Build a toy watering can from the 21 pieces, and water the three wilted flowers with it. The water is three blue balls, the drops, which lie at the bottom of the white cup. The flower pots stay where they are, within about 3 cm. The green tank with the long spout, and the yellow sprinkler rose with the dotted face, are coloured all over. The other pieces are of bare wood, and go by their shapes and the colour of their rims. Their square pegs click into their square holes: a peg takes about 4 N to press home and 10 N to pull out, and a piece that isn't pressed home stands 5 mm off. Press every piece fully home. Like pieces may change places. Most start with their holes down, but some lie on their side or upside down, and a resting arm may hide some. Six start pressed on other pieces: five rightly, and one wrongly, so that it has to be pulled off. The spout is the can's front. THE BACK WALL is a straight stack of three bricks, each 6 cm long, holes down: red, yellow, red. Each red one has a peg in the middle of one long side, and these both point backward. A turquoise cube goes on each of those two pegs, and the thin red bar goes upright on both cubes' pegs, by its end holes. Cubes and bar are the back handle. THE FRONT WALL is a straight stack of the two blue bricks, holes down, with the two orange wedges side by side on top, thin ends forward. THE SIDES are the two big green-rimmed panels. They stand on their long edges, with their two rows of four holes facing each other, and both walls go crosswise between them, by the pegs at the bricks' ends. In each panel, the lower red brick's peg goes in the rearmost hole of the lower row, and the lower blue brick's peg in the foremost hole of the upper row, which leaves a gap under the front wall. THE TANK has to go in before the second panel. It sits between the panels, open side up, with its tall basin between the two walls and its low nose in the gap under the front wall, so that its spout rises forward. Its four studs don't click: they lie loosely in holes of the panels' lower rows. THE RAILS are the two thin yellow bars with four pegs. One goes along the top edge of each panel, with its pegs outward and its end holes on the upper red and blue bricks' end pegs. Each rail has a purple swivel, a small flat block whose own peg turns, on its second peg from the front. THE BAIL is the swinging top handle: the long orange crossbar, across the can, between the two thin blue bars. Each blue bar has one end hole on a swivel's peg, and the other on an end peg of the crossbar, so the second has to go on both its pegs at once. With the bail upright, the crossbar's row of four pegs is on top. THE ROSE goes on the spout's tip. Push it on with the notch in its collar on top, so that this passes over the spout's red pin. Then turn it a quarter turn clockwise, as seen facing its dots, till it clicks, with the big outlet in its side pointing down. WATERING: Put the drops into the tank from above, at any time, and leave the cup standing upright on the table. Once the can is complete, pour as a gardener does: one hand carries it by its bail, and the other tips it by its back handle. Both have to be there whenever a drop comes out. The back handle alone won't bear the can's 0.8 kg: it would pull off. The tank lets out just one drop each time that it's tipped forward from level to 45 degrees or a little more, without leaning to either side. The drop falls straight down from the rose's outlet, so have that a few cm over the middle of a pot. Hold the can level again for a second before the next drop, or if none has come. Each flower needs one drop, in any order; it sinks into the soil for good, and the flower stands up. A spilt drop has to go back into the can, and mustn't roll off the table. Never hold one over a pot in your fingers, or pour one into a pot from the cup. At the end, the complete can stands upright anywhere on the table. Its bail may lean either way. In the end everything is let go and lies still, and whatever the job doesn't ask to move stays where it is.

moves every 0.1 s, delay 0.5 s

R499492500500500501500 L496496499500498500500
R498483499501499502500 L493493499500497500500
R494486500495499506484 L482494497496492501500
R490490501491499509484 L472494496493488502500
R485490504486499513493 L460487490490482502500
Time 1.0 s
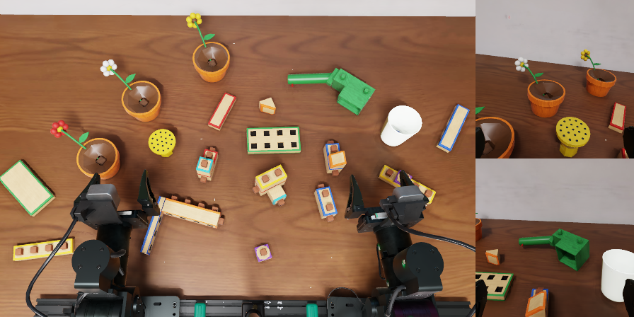C570 R565682307491509599600500509091 L446681306500509600599490501091

R484484506483501515500 L453479486489479502500
R481475509482503516500 L449474478488476502500
R479472513482505517500 L447473473487475502500
R475475516482507515500 L450473467487475501500
R473478519482508514500 L453473464486475499500
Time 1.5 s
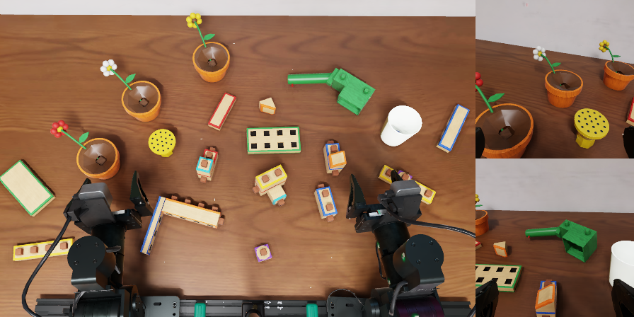C570 R562684308486523596599506512076 L437684304486521597598490516091

R468481520483509511500 L463474464487478498500
R466483521484511509500 L469475465489480497500
R460486521486511506500 L477478471492485498500
R458490521487513504500 L483479477494488499500
R453493520490513502500 L491483487496494500500
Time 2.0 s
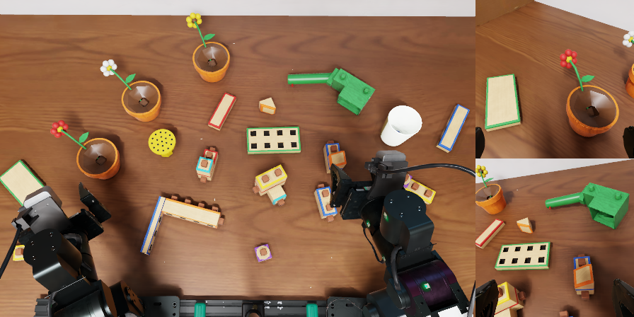C570 R551680310481549585597522508076 L417680293453541578585495553091

R450497519491513500500 L494485493498497501500
R446502515493513498500 L496487497
R444506512495513497500 L498488499
R441511507499513496500 L499488500
R441515504501513495500 L498488500
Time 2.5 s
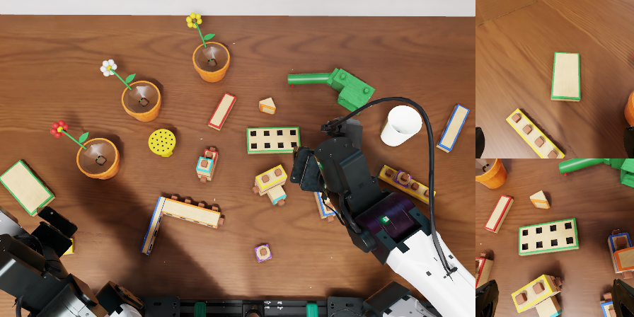C570 R531682317486574566597524493076 L405676279438557554565500576091

R441519498503512494500 L498488501
R442521495505511494500 L498488501
R447523492507510494500 L499488501
R451524491509509495500 L499488501
R462521494510507497500 L499488501
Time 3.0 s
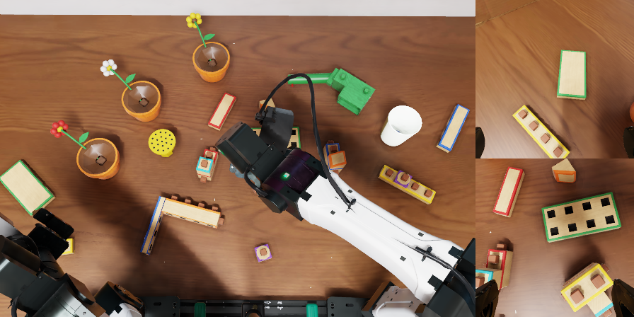C570 R509689318499583555598512484076 L405675278437558552564500577091

R471518497510506498500 L499488501
R483509502508505499500 L499488501
R489504505507504500500 L499490501
R494499506506503501500 L499495501
R495497505506502501500
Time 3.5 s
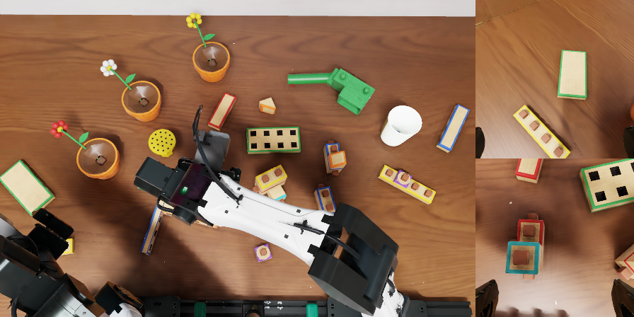C570 R486704313514583555598498478076 L404675277437558552564501577091

R496496504505502500500
R496496503504501500500
R495496503504501500500
R495496503504501501500
R495496503504501501500
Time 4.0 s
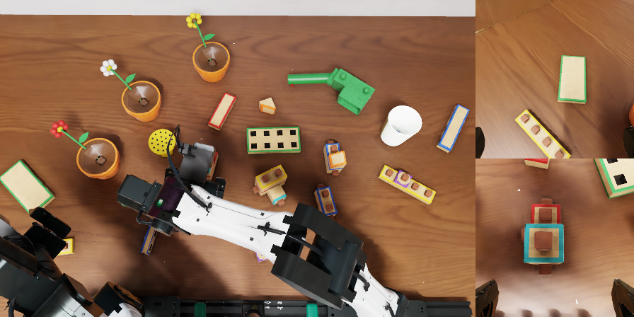C570 R481710312518580557597497475076 L404673278436556552564501577091

R496496502504501500500
R497496502504501500500
R496496502504501500500
R496496502504501500500
R496496502504501501500
R495496503504501501500
R496496502504500500500
R497496502504500500500
R497496502503500500500
R497496502503500500500
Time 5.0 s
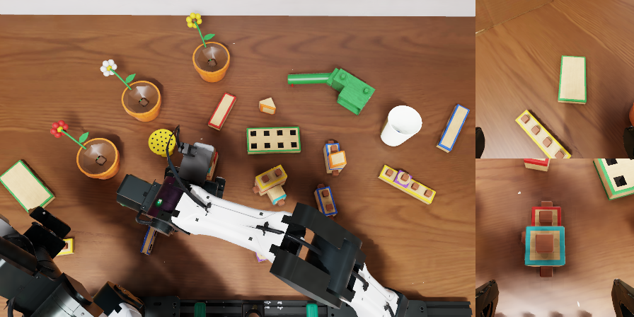C570 R481710312518579558596497474076 L404672278436556552564502576091

R497496502503500500500
R497496502503500500500
R497496502503500500500
R496496502503500500500
R497497501
R498499501
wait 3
R499501502
R498502503
R498506507501500501500
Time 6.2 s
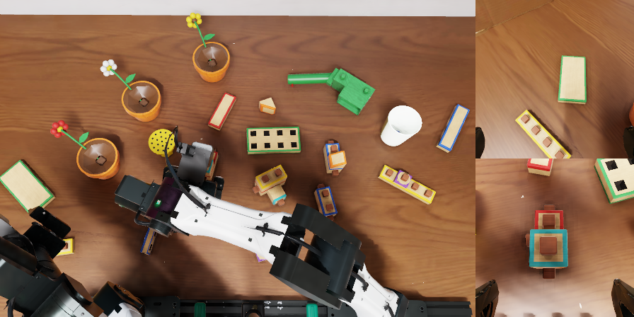C570 R481709313518578560597497474076 L404672278436556552564502576091

R498508510502499502500
R502511513
R509517513
R513521514499500496500
R515522515498500495500
R515520512498500495500
R513517510498500496500
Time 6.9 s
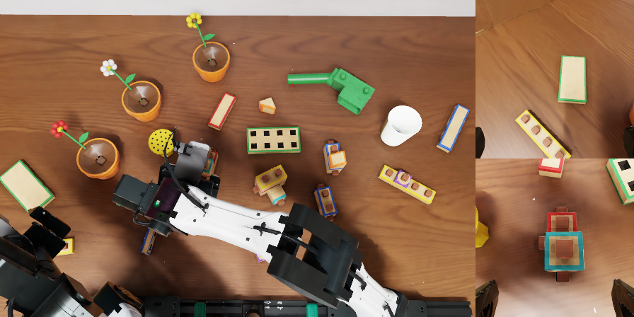C570 R477710315514577562597503475076 L404672278436556552564502576091

R512515507498500496500
R511514506498500496500
R511512505498500497500
R511511504498500497500
R511509503498500497500
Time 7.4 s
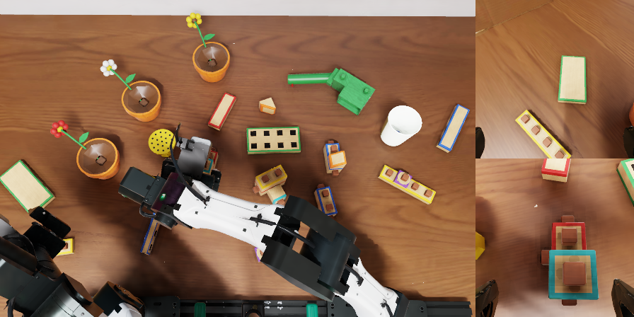C570 R478714319514577563597503475076 L404672278436556552564502576091

R510508502498500497500
R510508502498501497500
R510508502498501497500
R510508502498501498500
R510507502
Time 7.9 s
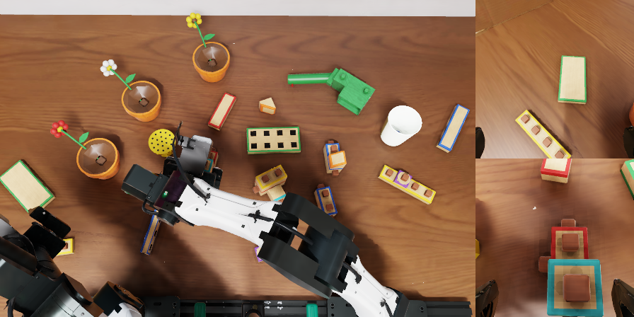C570 R479716321514577563597502476076 L404672278436556552564502576091

R510507502498501498500
R510507502
R510507502498501498500
R510507502498501498500
R510507502498501498500
R510507502498501498500
R507505502
R503503500
R501502499
R500502498
R500502498
hold
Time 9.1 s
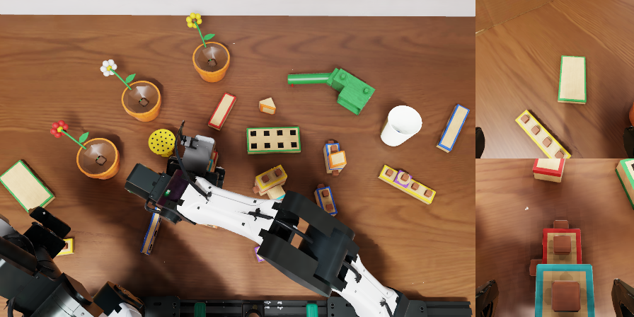C570 R481718322516577562597500475076 L404672278436556553564502576091

hold
hold
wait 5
R500499500500499500460
R500499500500499500460
R500499500500500500460
